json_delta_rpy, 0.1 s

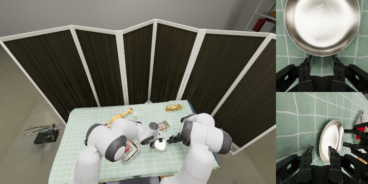R 404 -316 35, -5 75 -66, -4 66 75, 32. L 394 -148 18, 0 -1 -100, -100 -6 0, 40. Camera -58 -17 1161, 70 -2 -71, -4 -100 0

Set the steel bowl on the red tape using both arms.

{"right": {"position": {"x": 0.5, "y": 0.0, "z": -1.9}}, "left": {"position": {"x": -1.2, "y": 1.1, "z": -2.1}, "grip": 0.48}}
